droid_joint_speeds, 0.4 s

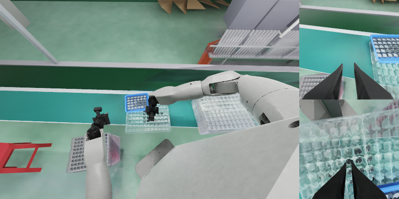R joints -33 -46 78 86 22 9 60, 390 -166 38, -24 24 -94, 69 72 1, 13. L joints 1 19 -20 -90 8 34 15, 592 118 143, 65 -39 -65, -52 -86 0, 29. Torso joints -158. Base. Head -38 63. Camera 185 10 900, 35 -27 -89, -62 -78 -1

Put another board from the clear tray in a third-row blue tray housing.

[0.02, 0.02, 0.01, -0.02, 0.02, 0.00, -0.03, 0.86, 0.00, 0.00, 0.00, 0.00, 0.00, 0.00, 0.00, 0.67, 0.000, 0.000, 0.000, 0.000, 0.00, 0.00]
